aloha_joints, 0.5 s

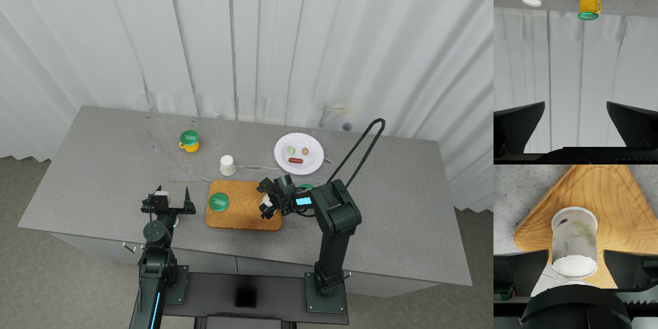R joints 24 105 40 3 -8 -19, 308 -81 79, 31 33 -89, -71 70 1, 69. L joints -1 0 0 -2 0 -3, 247 252 296, 100 -1 -9, 1 100 -3, 86. Camera -150 -9 1169, 50 3 -87, 5 -100 0
[-0.016, 0.004, 0.000, -0.028, -0.003, -0.044, 1.00, 0.424, 1.837, 0.704, 0.053, -0.141, -0.339, 0.80]

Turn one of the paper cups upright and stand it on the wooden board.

[-0.016, 0.004, 0.000, -0.028, -0.003, -0.044, 1.00, 0.423, 1.855, 0.701, 0.083, -0.140, -0.339, 0.79]
